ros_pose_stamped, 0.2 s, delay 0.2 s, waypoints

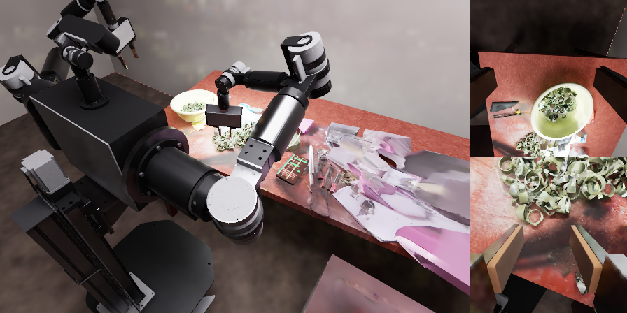R 444 -66 114, 21 15 -97, 49 -87 -3, 36. L 426 455 314, 21 3 -98, 96 19 21, 74. Camera -273 -624 872, 58 41 -70, 58 -82 0
right_pose: {position: {x: 0.4441, y: -0.0665, z: 0.1142}, orientation: {x: -0.959, y: -0.252, z: -0.121, w: 0.045}}
right_gripper: {position: 0.0364}
left_pose: {position: {x: 0.4265, y: 0.4551, z: 0.3137}, orientation: {x: 0.630, y: 0.769, z: 0.079, w: 0.070}}
left_gripper: {position: 0.0739}

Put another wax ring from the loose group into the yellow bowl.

right_pose: {position: {x: 0.3585, y: -0.2186, z: 0.0616}, orientation: {x: -0.995, y: -0.100, z: -0.008, w: 0.002}}
right_gripper: {position: 0.0352}
left_pose: {position: {x: 0.4264, y: 0.4551, z: 0.3135}, orientation: {x: 0.632, y: 0.768, z: 0.081, w: 0.066}}
left_gripper: {position: 0.0735}
